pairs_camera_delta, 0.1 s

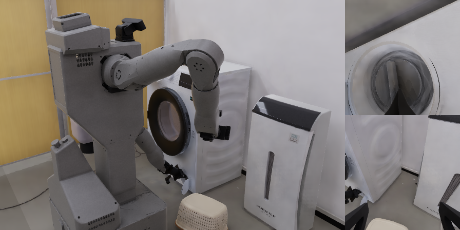R 234 81 1612, 38 3 92, 91 14 -38, 85. L 86 435 2273, 71 44 56, -25 -59 77, 0. Camera 1294, 0 -94 -34

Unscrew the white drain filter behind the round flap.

R: position x=+0 y=+0 z=+0 rotation rx=+0.0 ry=+0.0 rz=+0.0 grip=+1 | L: position x=-11 y=+13 z=-13 rotation rx=-2.6 ry=-0.5 rz=-0.4
